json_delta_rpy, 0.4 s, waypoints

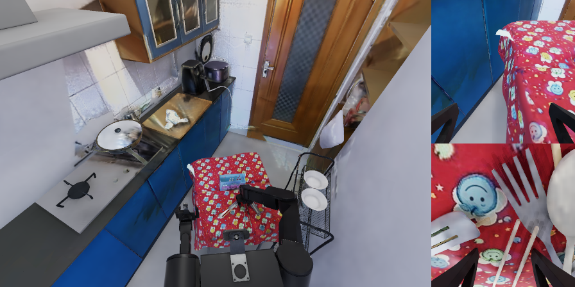R 458 -150 13, -24 -2 -97, 7 -100 0, 58. L 438 241 97, 92 2 -39, 2 -100 0, 99. Camera -116 79 1253, 70 -4 -71, -7 -100 -1

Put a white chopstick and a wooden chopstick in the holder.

{"right": {"position": {"x": -2.4, "y": -1.4, "z": -3.0}, "rotation": {"roll": -0.7, "pitch": 0.1, "yaw": 0.1}, "grip": 0.56}, "left": {"position": {"x": 1.0, "y": 0.2, "z": 2.9}}}
